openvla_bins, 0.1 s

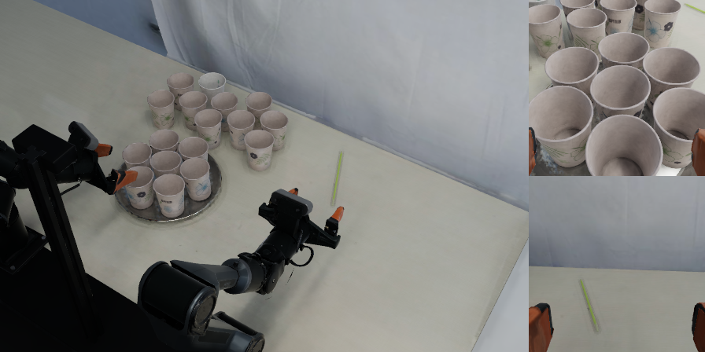R 99 56 1327, 51 -51 70, 86 37 -36, 91. L -321 -29 1499, 69 -11 72, 64 56 -52, 96. Camera 1215, 0 -69 -72

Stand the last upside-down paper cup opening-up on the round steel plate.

128 128 128 128 128 128 234 128 128 128 129 128 128 245
